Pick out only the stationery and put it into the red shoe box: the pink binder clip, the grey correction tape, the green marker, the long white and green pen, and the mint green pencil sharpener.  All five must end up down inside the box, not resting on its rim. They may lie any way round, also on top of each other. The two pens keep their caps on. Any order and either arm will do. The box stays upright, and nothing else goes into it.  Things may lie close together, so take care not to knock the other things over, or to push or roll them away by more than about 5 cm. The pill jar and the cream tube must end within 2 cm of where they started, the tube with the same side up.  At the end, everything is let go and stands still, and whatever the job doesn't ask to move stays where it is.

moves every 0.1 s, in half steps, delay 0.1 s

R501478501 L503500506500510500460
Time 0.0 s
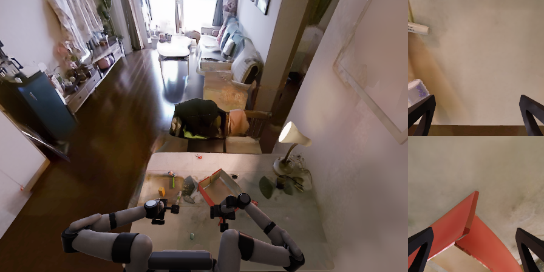C545 R526774355496600499400496503089e588716295 L442772356501600501498501400089e383686305

R501456501 L509496514500520500460
R529448518503510500500e516410503 L511500526500536500466
R553450531503518500500e514394496 L518498540501550501486
R597470550500532500471 L522504544500560500500e518488525
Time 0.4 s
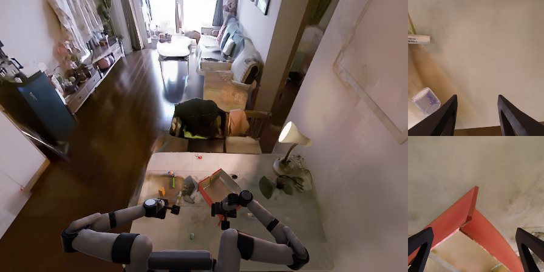C545 R530766358494600499400494508089e590706295 L444773360501600500475500403041e384686306

R622490562499540504471 L526506545500564500500e518494530
R638506565500544503484 L524504551501564501500
R629512560500544506500 L528504552501566501500
R625514562499544507500 L527510551501566501500
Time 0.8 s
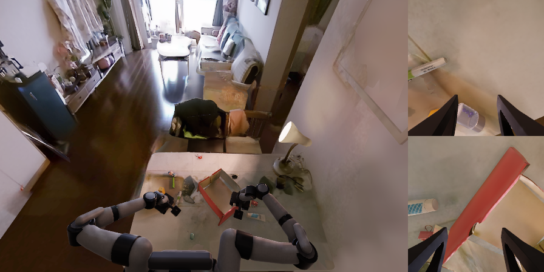C545 R556766371492600501408492538059e591698294 L447775369501600499433500425041e388687312

R624512566502544507500 L526512548501566501500
R611510565503540508500 L529516545500566500500
R608504565505536507500 L530518544500566500500
R582500555504528504500 L532518545500566500500
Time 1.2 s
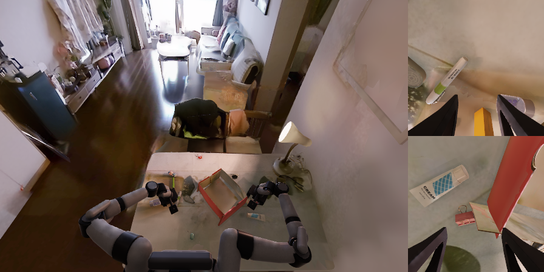C545 R579769381488599503422489561059e589705297 L450777377500600500409500459041e392691320

R553500543504520504500 L532520545500566500500
R518494527506508503500 L533522544499562499500
R505494513e498482509 L537524539500558497500
R497492506e502476504 L534530528500540497500
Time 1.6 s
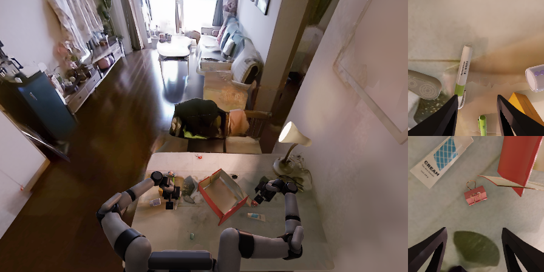C545 R589770387486599506430486570059e587710303 L452781387497600500400497504041e401699330

R503490506 L528534514498526496500
R509492505 L517524505498512496500
R504494504 L511508502
R503496503 L509498502
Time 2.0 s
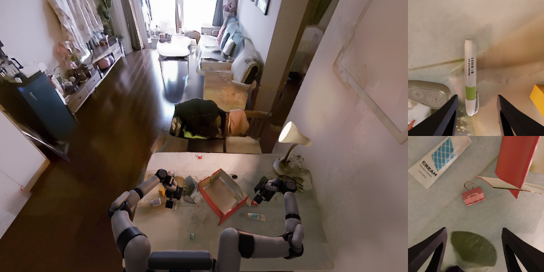C545 R589770388486599506429486569059e587708303 L455786389498600500402498520041e407705334

L509496502
L509498502
L506498503
L506498503
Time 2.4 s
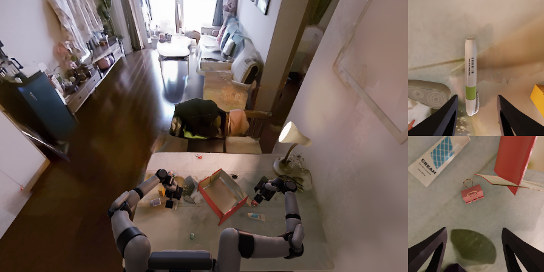C545 R589769388487599507429485569059e587708303 L455786390498600500402498520041e408705334

L504500501
hold
hold
hold
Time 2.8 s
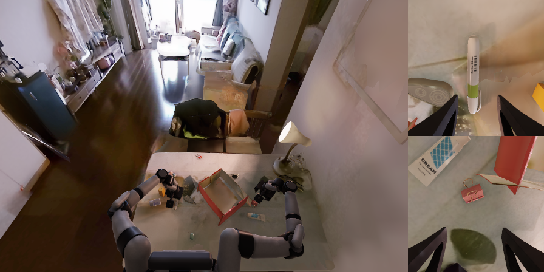C545 R589769388487599507430485569059e587708303 L456785390499600500402499520041e408706335

hold
L503514503
L507530504501502501500
L510550501
L513558501
L508552500
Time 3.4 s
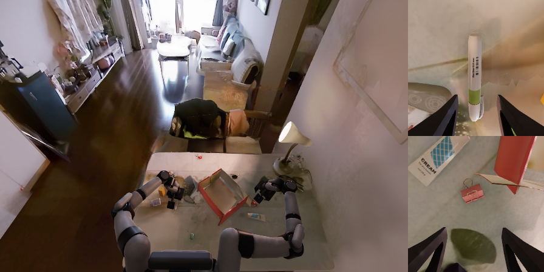C545 R589769388487599507430485569059e587708303 L457794392498600501402498521041e410710335

L506542497
L503528497
L500520497
L500510497499502501460
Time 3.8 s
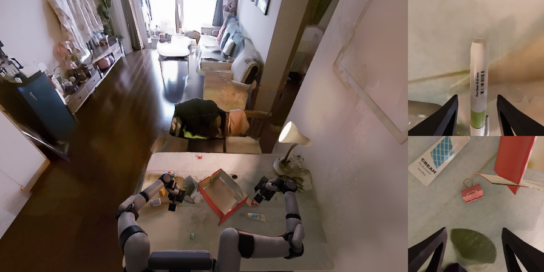C545 R589769388487599507430485569059e587708303 L458800391499600501402498521041e412715336

L500502500500502500460
L500500500500502500473
L499500499500500500485
L499500499500500500485
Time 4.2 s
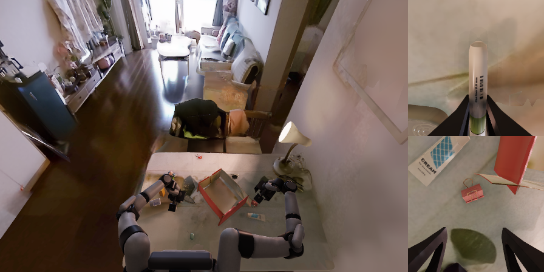C545 R589769388487599507430485569059e587708303 L458801391499600501402498522016e413715336

L499500499499500501485
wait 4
L500480500499500499490
L501464499
L506428505501496499490
L513400509501492499490
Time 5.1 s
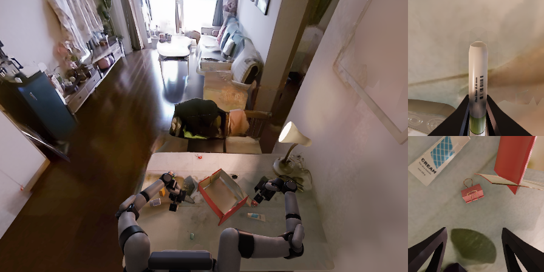C545 R589769388487599507430485569059e587708303 L461795389502600497402502521016e413711336

L539386519501484496490
L562388521501478493490
L589410518499472489490
L607430516496468486490
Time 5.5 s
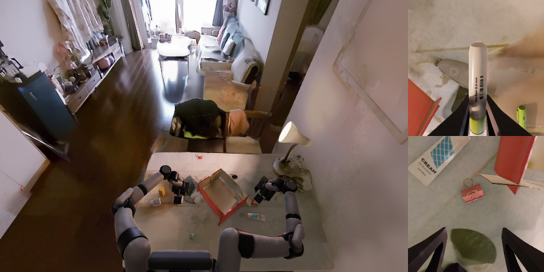C545 R589769388487599507430485569059e587708303 L469776392507600497401507507016e413702337

L625456514496466483490
L632472512498466482490
L634490510498464482490
L636498510499464480490
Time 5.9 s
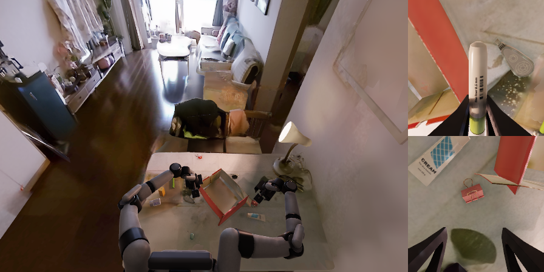C545 R589769388487599507430485569059e587708303 L497766398521598501405520478016e422702341

L639514507500464479490
L639522507502464480490
L629540506503466481490
L618552510503468481490
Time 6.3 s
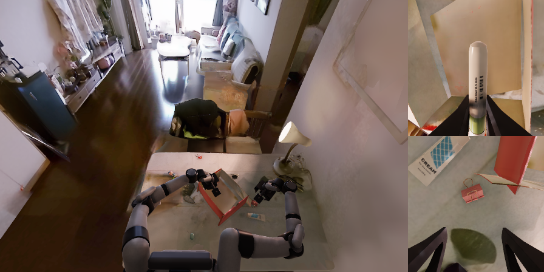C545 R589769388487599507430485569059e587708303 L525770400534594509418534455016e434709343

L587576506502478486490
L564588501502484491490
L535588497501492496490
L517582496
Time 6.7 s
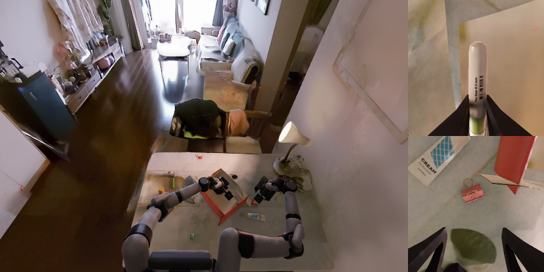C545 R589769388487599507430485569059e587708303 L538786401538591515427540445016e447718342

L507558498
L504542496
L507516498501500499516
L509500502501500499516
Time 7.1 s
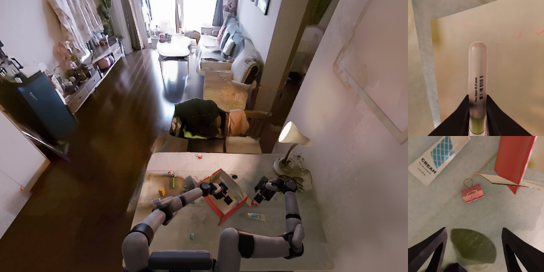C545 R589769388487599507430485569059e587708303 L537796401537592515426539444016e451722341

L504496504501500499514
L502498504
hold
hold
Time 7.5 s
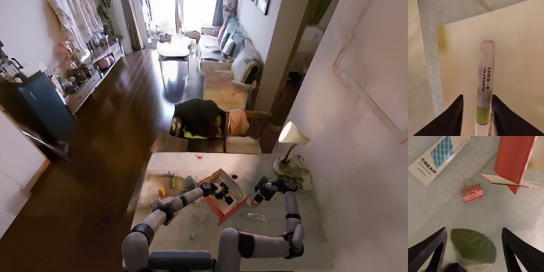C545 R589769388487599507430485569059e587708303 L539796401538591515427540445030e452722341

hold
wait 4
L500482500
L500464500501498501500
L480434501502500507500
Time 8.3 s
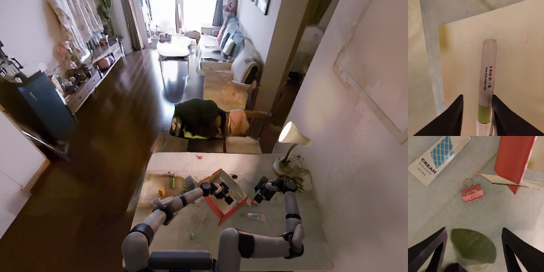C545 R589769388487599507430485569059e587708303 L539794401539591515427541445030e451721341

L456414506502504513500
L416410521505506518510
L392416524507506522510
L374428523507508525506
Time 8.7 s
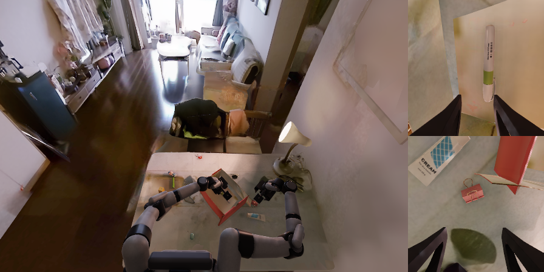C545 R589769388487599507430485569059e587708303 L531777402534593516423537449036e441714343

L369440519507510528500
L362460518509510529500
L361474517511510529500
L356496513511510529500
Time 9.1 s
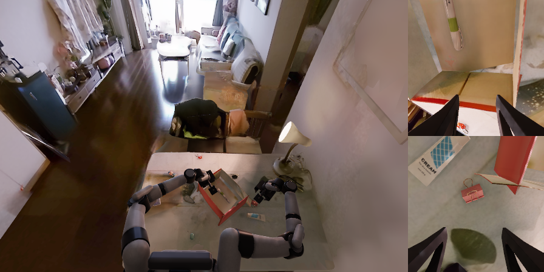C545 R589769388487599507430485569059e587708303 L507766406519596520414526457039e426702342

L355508514511510529500
L356522516513510528500
L362528515514510526500
L368538512515512525500
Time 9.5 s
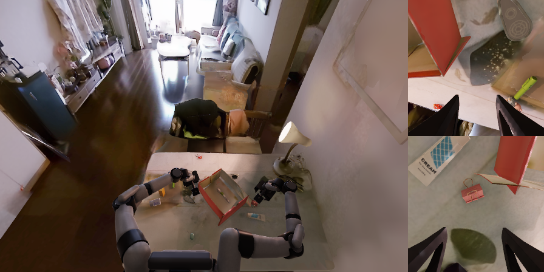C545 R589769388487599507430485569059e587708303 L479769409502596528407512466039e414695337

L372544513514512523500
L392554518511508518500
L413562521509506514500
L447562517505502510500
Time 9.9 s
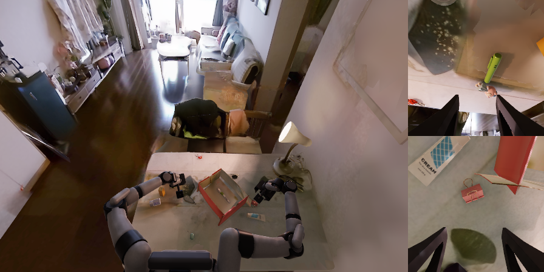C545 R589769388487599507430485569059e587708303 L456777414492592539403502475039e407694333

L476564508
L495534506
L513512498
L508498500
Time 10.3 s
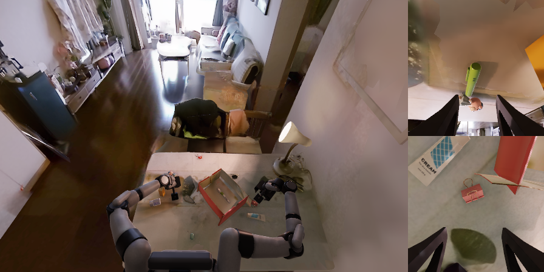C545 R589769388487599507430485569059e587708303 L448788415488592538404498474039e408699334

L503496500
L503496500
L503496500
hold
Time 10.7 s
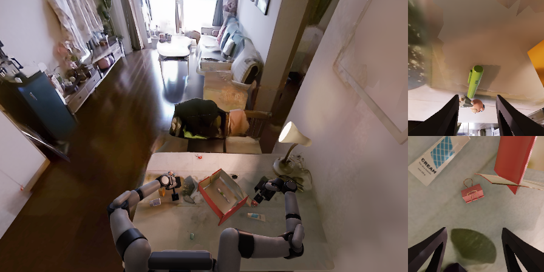C545 R589769388487599507430485569059e587708303 L449788415488592538403498474039e408699334

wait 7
L494508516500502500500
L490514532
L491536537501502499500
L499558528
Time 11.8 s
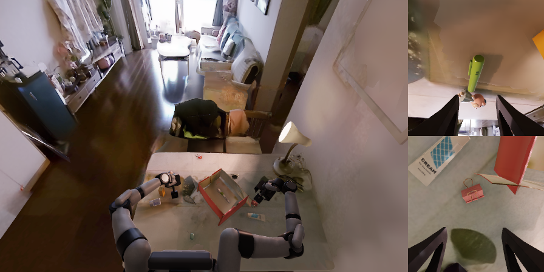C545 R589769388487599507430485569059e587708303 L447787422488590541403499475039e412701336

L502570513
L503562508
L505536510
L505524507
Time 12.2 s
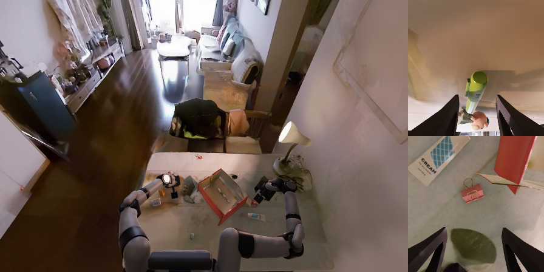C545 R589769388487599507430485569059e587708303 L446798424489591540403498476039e417707338

L506514503499500499461
L504510498499500499461
L501508496499500499475
L498508496499500499486
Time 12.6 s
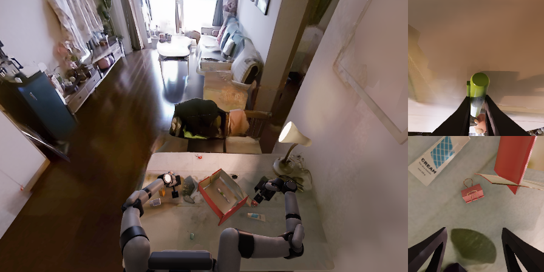C545 R589769388487599507430485569059e587708303 L447799426489591540403499477015e419708339

L498508496499500499486
L498508496499500499486
L498508496
L498506496
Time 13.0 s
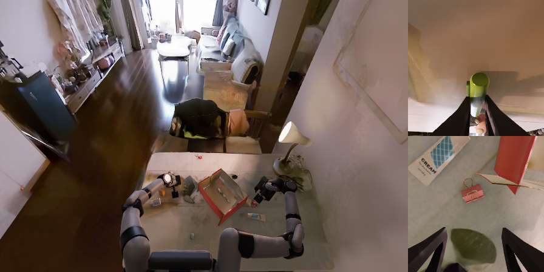C545 R589769388487599507430485569059e587708303 L447799426490591540403499477015e419708339

L496506496
L497506494
L498506496
L501504499
L500504497
L497504497
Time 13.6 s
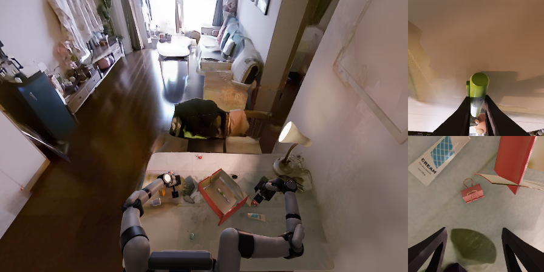C545 R589769388487599507430485569059e587708303 L447799426490591540403500476015e419708339

L497504497
L501486496497500503490
L502466491499498504490
L528428484496494502490
L548396489496490499490
L573376494496484496490
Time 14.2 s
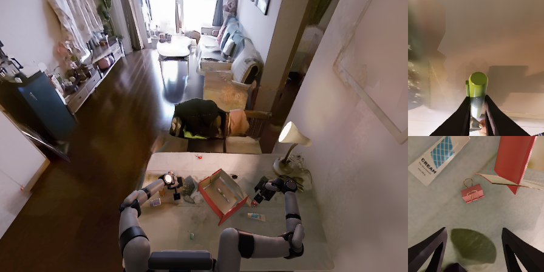C545 R589769388487599507430485569059e587708303 L453793419489594532403498474014e417705339

L594378485495480493490
L608396471491480492490
L612408466490480491490
L623416466489478488490
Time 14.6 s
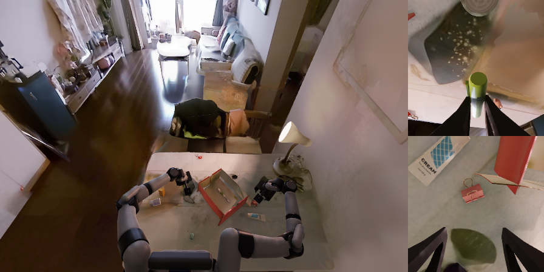C545 R589769388487599507430485569059e587708303 L471775413489597523409499459014e419698340

L633424461488478486490
L638446455488478486490
L641462452489476485490
L642488448488478484490
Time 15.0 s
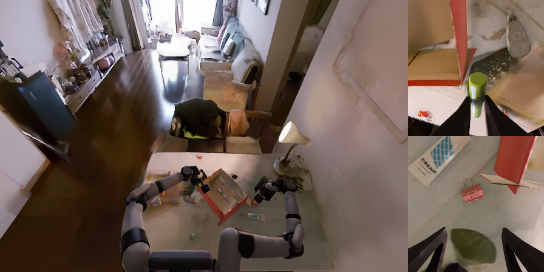C545 R589769388487599507430485569059e587708303 L494766406494599514417503445014e427698342

L642506448488478484490e586512513
L636536445485478484490e591524507
L628550451489480485490
L621564453491482483490
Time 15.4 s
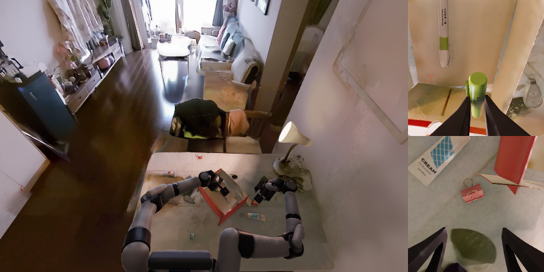C545 R589769388487599507430485569059e587708303 L524772395505600504429506430014e445704344

L611574455492482485490
L581572468497486489490
L558568477498492493490
L531550490500496494490
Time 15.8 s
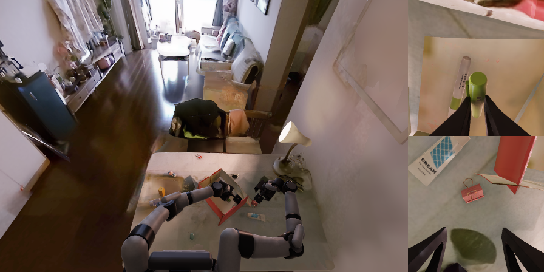C545 R589769388487599507430485569059e587708303 L539786389512599501436508423014e458713342

L513534498
L509510502501500499516
L500500508501498501516
L500496506501500501514
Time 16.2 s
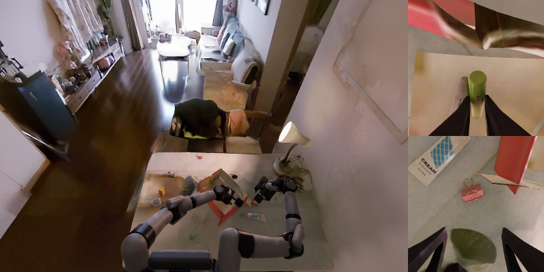C545 R589769388487599507430485569059e587708303 L541793387513599500438508422021e462717340

L500492506
L504490504
L504488504
L502492504
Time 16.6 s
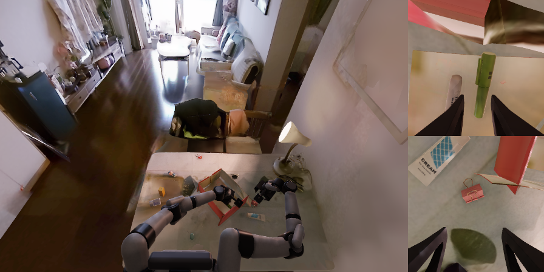C545 R589769388487599507430485569059e587708303 L541794388513599500438508422029e462717340

L499496504
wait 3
R499518501 L499478501
R499536501 L499460501
R500560506497500506500 L493424499
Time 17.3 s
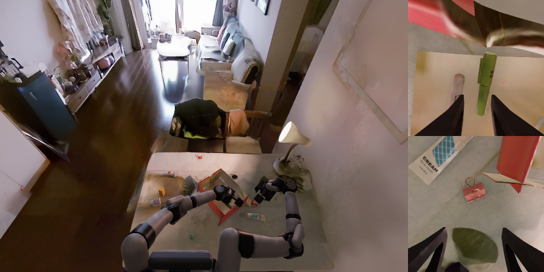C545 R591772388488599507430487570059e585710305 L542789388513599501437509423029e460715341

R500576506496500510500 L483404495
R492578509496500510500 L450410495
R479570514498498509500 L427426491
R475558515500498506500 L389452483499496504500
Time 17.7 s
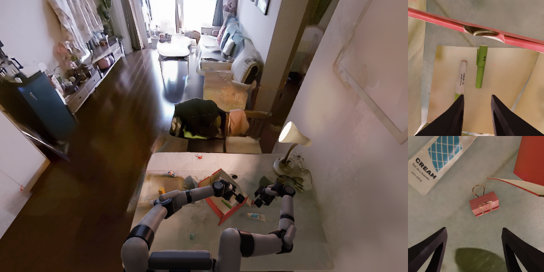C545 R592786388485599503431487571059e581718310 L539773385514599501436510424029e451709343

R474554511 L364468480499496507500
R478546510 L352486476499496507500
R485544502 L350498475497496506500
R486532501 L353504472497496506500
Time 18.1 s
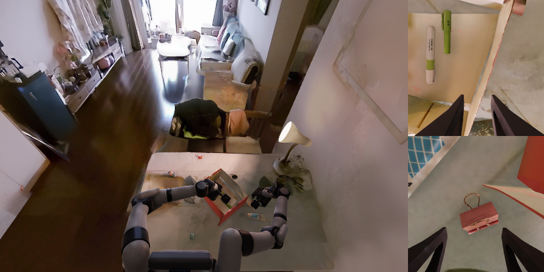C545 R589797389484599503431486571059e575723315 L511765379512599501436508423029e425702341

R487520505 L356506472499496504500e384456449
R492510503500500503460e496494510 L358506469499498504500
R492502503500500503460e499488507 L357506470
R497498503501500501460 L358508472500498503500
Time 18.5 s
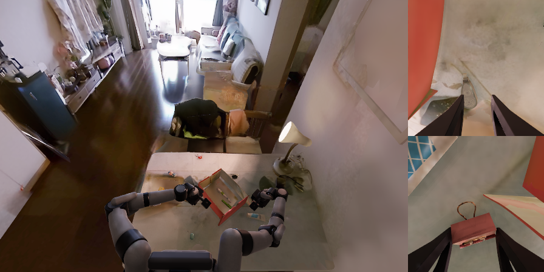C545 R587800390482598503430485570045e574724317 L484766373509600501437506423029e403694329

R501498501501500501460 L357512467499498504500
R500500500500500500460 L358512466
R499500501500500500460 L360512467499496504500
L360512467
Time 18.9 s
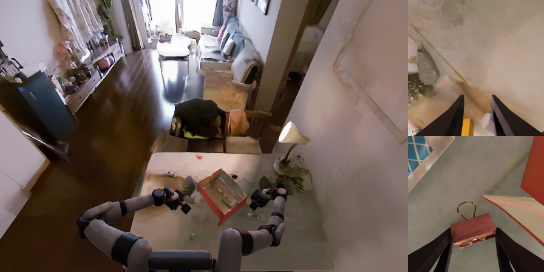C545 R588800390481598503431484571045e574723317 L456769366507600500436504423029e389685312

L361510466
L370506468500498503500
L377508469
L404506478499496504500
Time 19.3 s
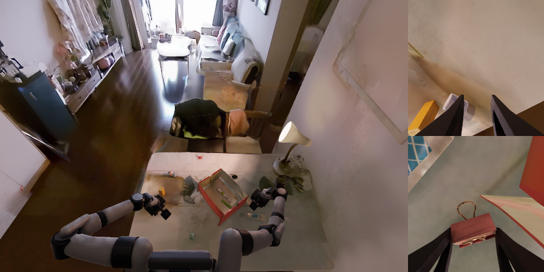C545 R588800390481598503431484571045e574723317 L434770360506600500436504423029e383677297

L428502484
Re503488503 L464502489
Re503488503 L491502495
hold
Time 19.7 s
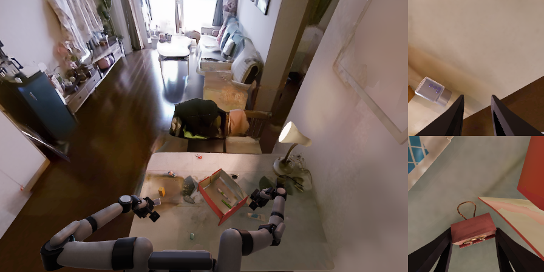C545 R586800390481598503430484570045e574723317 L421770358504600500438502422029e382674290

R506502497
hold
L503502497
hold
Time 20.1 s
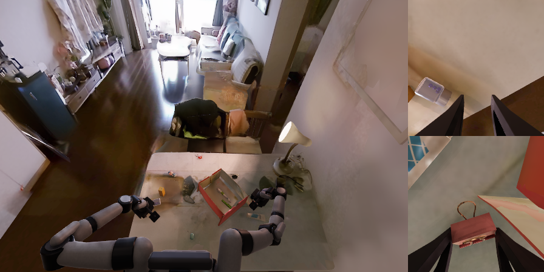C545 R587800390481598504430484570045e574722318 L421770358504600500438502422029e382674290

hold
hold
R501484499
R504466498
